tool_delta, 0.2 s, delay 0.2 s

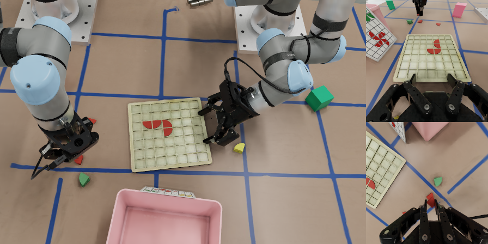R -226 769 344, 0 100 1, -71 1 -70, 25. L 109 807 445, -70 71 -9, -13 0 99, 89. Camera 817, 6 87 50, 100 -7 0

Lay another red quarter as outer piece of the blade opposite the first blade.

R500500493500500500476 L500500500
